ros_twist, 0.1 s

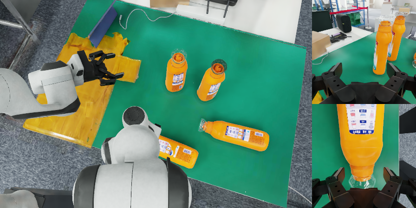R 391 -145 71, 0 0 -100, -98 18 -1, 74. L 620 -5 252, 58 -74 -34, -79 -62 -1, 85. Camera 169 -266 1223, 32 7 -95, 23 -97 0

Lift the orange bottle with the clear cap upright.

right_twist: {linear: {x: 0.000, y: -0.002, z: -0.051}, angular: {x: 0.00, y: 0.00, z: 0.00}}
right_gripper: {position: 0.074}
left_twist: {linear: {x: 0.000, y: 0.000, z: 0.000}, angular: {x: 0.00, y: 0.00, z: 0.00}}
left_gripper: {position: 0.085}
